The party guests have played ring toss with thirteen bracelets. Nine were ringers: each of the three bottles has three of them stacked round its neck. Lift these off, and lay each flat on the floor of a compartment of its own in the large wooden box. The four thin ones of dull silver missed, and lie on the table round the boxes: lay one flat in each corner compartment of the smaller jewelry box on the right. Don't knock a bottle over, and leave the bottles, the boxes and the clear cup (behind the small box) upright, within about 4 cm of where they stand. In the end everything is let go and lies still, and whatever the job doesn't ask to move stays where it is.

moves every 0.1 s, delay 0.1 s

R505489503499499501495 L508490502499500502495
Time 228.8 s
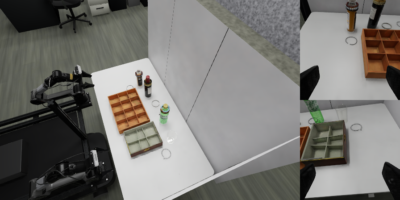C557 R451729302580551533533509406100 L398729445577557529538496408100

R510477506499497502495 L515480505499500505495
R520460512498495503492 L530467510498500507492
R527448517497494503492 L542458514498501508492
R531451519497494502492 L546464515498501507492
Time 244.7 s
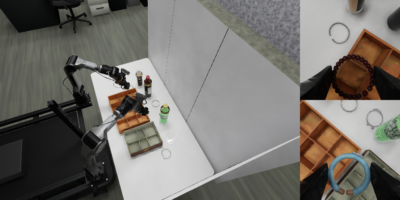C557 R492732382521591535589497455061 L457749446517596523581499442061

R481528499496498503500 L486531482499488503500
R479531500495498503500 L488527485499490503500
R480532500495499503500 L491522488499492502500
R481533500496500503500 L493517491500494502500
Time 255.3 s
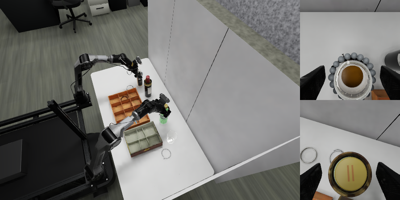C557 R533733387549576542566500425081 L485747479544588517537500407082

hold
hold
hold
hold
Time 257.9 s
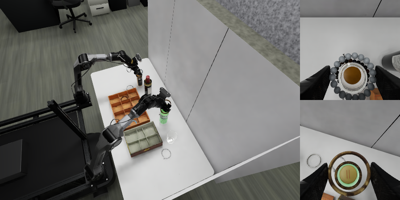C557 R533716386552573544566499425061 L485739479545588518537500407066

R498500500 L499483499
R498506501 L499487499
R498508501 L498490499
R498507502 L498490499
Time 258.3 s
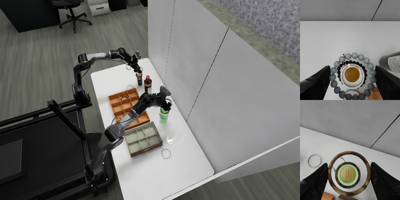C557 R533714386552574543566499424061 L486734479545587518537500407066

R498507502 L499490499
R498507502 L499491499
R499506501 L499494499
R498507502 L499497499
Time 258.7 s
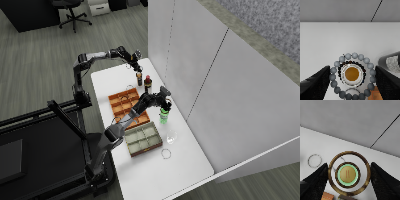C557 R533714386552574543566499424061 L486731479545588518537500407066

R498506502 L499498499
R499506501 L499498499
R498506501 L499498499
R498506502 L499498499
R499506502 L499498499
R499506502 L499498499
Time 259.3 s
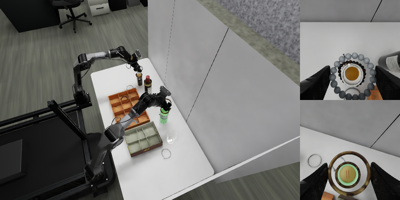C557 R533714386551574543566499424061 L485731479545588518537500407066

R498506502
R498505501
R498505501
R498506501
R498505501
R498505501
R498505501
R498505501
R498505501
R498505501
R498505501
R498505501
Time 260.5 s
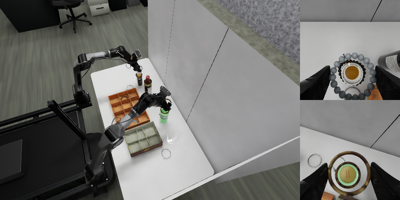C557 R533714386551574543566499425061 L485731479544588518537500407066

R499504501
R500503501
R500503501
hold
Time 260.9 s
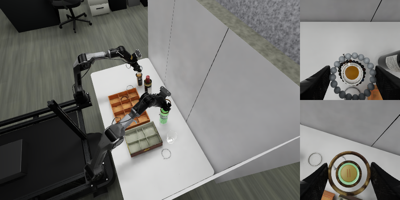C557 R533715386550575543566499425061 L485731479544588518537500407066

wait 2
R488500496499498501500 L490500493500504502500
R475500490497496502500 L479500485500507503500
R464498489496494502500 L471502476500511504500
R459493491497493501500 L469504471500512505500
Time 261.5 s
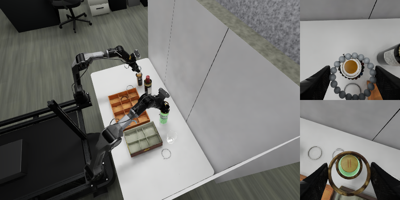C557 R528717383546579541567499426061 L481730476544588516533500406066

R456492493497492501500 L470505468500513505500
R469493496498494501500 L480504475500510504500
R470499498498494501500 L482508474500510504500
R465506499496494502500 L480512470500511505500
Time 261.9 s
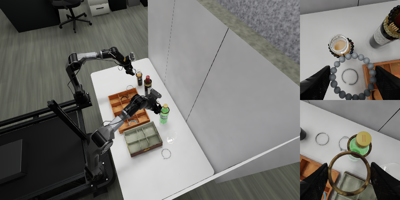C557 R516716380542581541572498431061 L472729468542590511521502402066

R458510499495493503500 L476516465499513506500
R469506500497494501500 L483512473499510504500
R473510499497495501500 L482516476500510503500
R472516499497494501500 L479521475500511504500
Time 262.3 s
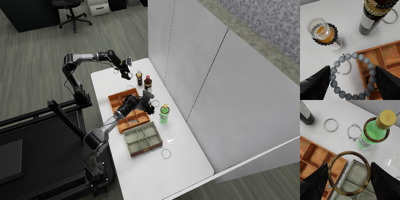C557 R504720380535585539577498436061 L465732459539592506510502401066

R469521498496493502500 L476525472500513504500
R476515499497494501500 L484519479500510503500
R476516499497494501500 L484519480500510502500
R474519499497494501500 L481522478500510503500
